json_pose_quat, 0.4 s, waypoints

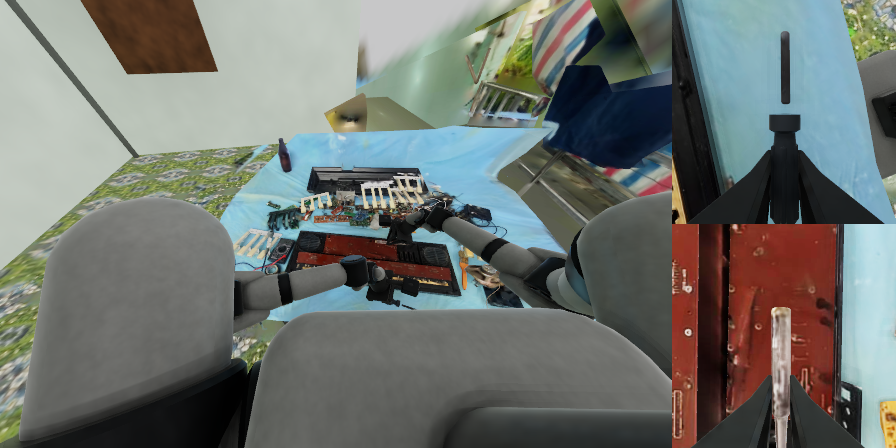R 535 -163 59, 5 44 -90, 99 -13 0, 11. L 304 -114 52, -18 -44 -88, -93 38 0, 18. Base. Camera 62 59 662, 69 -1 -72, -1 -100 0
{"right": {"position": [0.535, -0.163, 0.059], "rotation": [0.150, -0.732, -0.643, -0.168], "gripper": 0.011}, "left": {"position": [0.304, -0.114, 0.052], "rotation": [0.201, 0.540, -0.806, 0.136], "gripper": 0.018}, "base": [0.000, 0.000, 0.000]}

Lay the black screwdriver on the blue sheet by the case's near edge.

{"right": {"position": [0.515, -0.123, 0.102], "rotation": [0.309, -0.746, -0.541, -0.236], "gripper": 0.000}, "left": {"position": [0.321, 0.040, 0.058], "rotation": [0.180, 0.612, -0.756, 0.147], "gripper": 0.000}}
